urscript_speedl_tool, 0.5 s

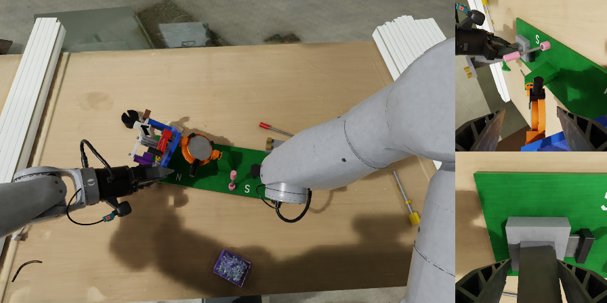R 133 703 295, 6 91 41, -99 0 16, 41. L -148 607 258, 82 43 37, -49 86 9, 49. Camera 757, 0 89 46, 100 0 0

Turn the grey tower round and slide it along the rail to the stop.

speedl(in_tool([-0.001, -0.014, 0.000, 0.00, 0.00, 0.00]), a=5) # right
rq_move(131) # right
speedl(in_tool([0.000, 0.000, 0.000, 0.00, 0.00, 0.00]), a=5) # left
rq_move(101) # left
